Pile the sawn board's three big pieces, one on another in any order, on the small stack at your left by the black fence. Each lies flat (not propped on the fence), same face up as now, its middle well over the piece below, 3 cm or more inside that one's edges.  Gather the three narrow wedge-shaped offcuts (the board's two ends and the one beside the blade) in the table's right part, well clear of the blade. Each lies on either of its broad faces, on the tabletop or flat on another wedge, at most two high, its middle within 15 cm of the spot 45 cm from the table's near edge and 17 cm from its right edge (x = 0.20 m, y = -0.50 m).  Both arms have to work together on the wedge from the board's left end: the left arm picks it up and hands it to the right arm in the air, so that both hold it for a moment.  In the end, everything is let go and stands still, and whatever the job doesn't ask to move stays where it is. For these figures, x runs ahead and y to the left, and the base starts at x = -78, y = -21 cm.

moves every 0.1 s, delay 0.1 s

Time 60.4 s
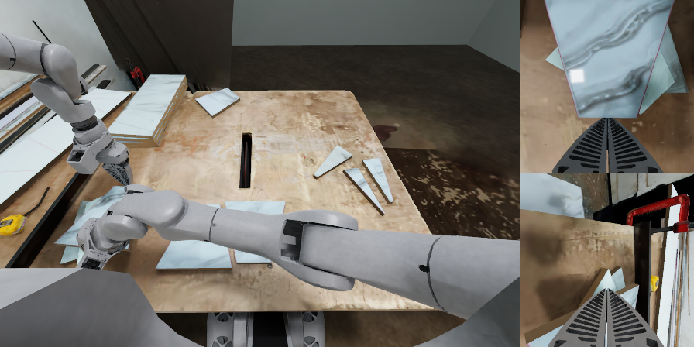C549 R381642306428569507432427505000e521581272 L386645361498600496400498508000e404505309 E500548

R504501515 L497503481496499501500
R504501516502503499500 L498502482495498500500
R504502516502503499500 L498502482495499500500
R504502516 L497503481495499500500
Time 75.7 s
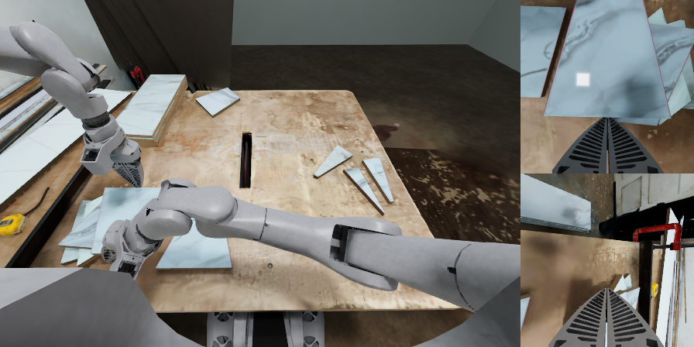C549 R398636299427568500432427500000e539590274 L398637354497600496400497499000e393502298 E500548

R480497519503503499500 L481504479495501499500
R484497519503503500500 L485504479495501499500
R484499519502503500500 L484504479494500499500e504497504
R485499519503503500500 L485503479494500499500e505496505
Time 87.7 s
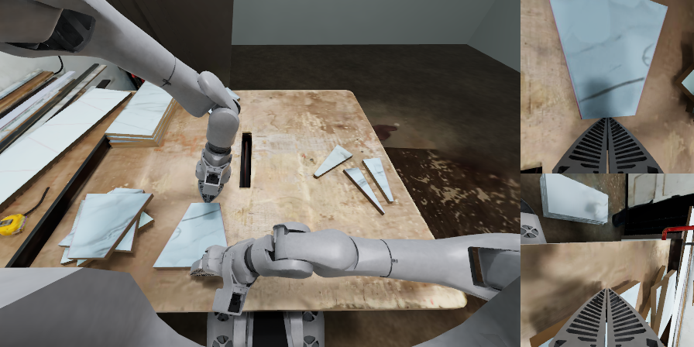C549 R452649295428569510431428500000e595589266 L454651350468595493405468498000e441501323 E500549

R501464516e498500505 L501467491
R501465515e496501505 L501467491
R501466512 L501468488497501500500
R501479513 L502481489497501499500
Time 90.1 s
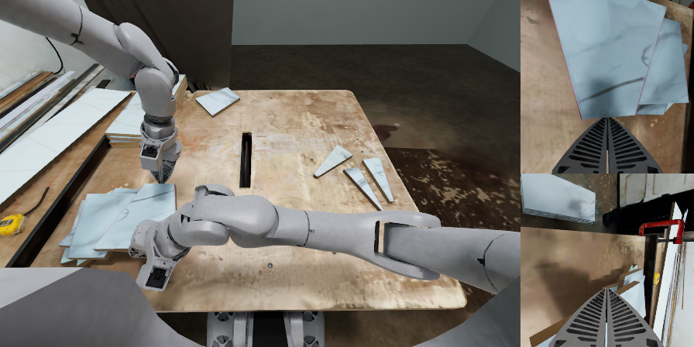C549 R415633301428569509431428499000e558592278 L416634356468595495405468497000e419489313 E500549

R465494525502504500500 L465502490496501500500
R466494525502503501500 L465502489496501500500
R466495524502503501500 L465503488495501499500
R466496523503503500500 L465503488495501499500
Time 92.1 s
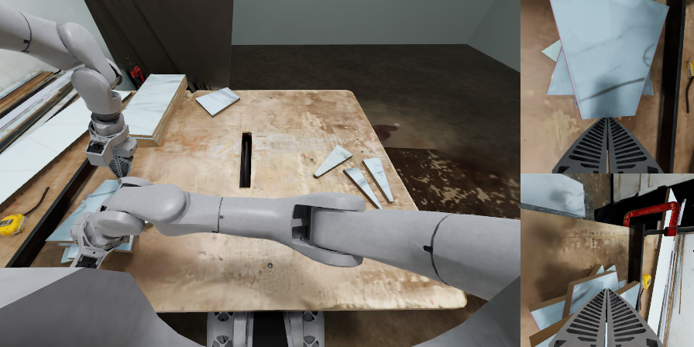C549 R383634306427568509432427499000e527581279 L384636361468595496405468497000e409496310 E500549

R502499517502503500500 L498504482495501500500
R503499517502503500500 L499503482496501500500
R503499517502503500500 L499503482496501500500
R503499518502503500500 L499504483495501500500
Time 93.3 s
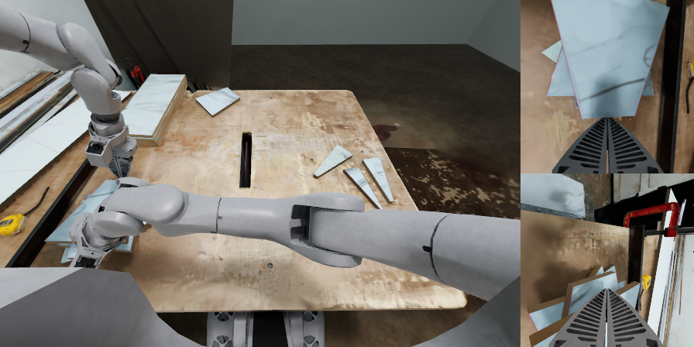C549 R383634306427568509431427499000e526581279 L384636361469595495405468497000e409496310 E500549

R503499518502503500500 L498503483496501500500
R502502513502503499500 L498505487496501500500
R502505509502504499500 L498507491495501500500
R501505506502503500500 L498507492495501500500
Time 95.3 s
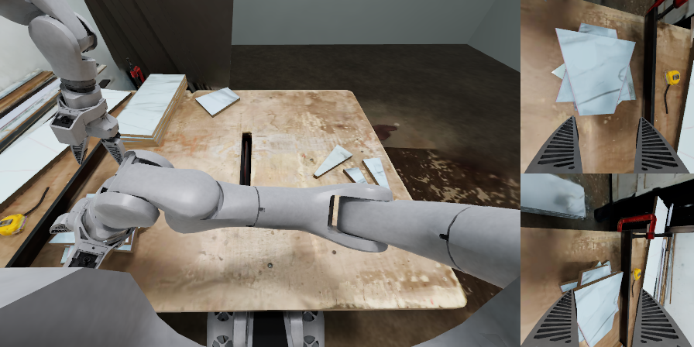C549 R400612302428568513431427500116e540583286 L384614354469595492405469499115e407483302 E500549

R501499503 L498500497
L498499498
L498499498
L499500499
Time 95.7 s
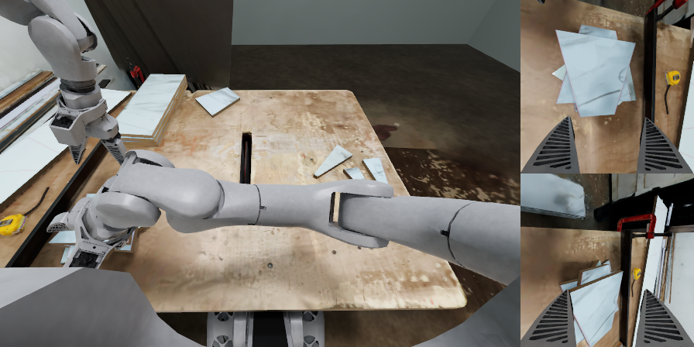C549 R400612302428568513431427500119e540583288 L384614354469595492405469499118e407482302 E500549

hold
hold
hold
hold
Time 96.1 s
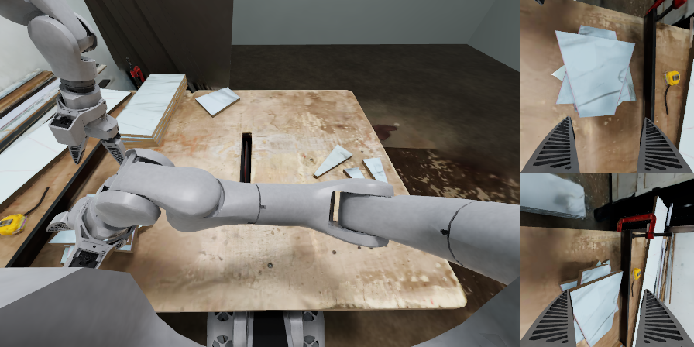C549 R400612302428568513431427500119e540583288 L384614354469595492405469499118e407482302 E500549

hold
hold
hold
hold
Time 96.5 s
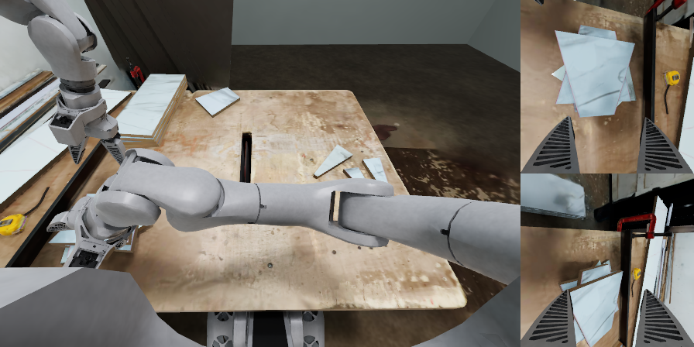C549 R400612302428568513431427500119e540583288 L384614354469595492405469500118e407482302 E500549

hold
hold
hold
hold
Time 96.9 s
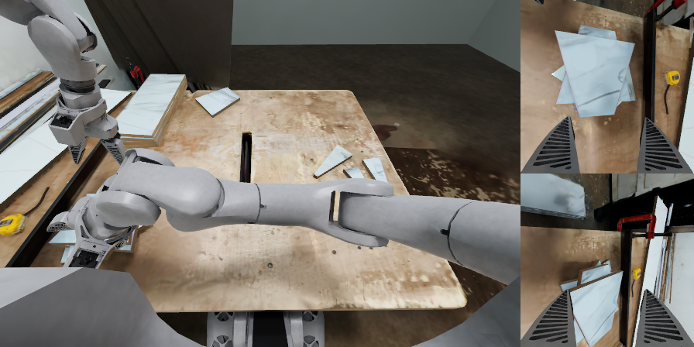C549 R400612302428568513431427500119e540583288 L384614354469595492405469500118e407482302 E500549

hold
hold
hold
hold
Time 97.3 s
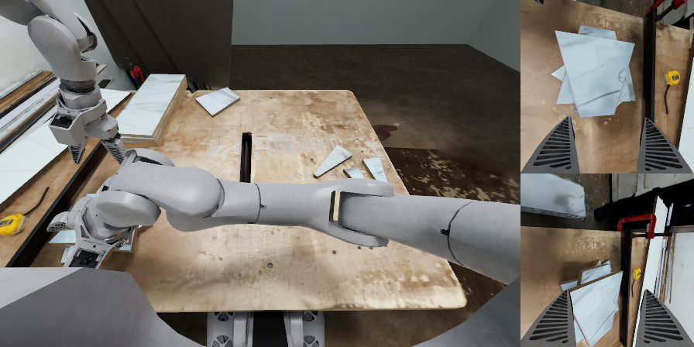C549 R400612302428568513431427500119e540583288 L384614354469595492405469500118e407482302 E500549

done
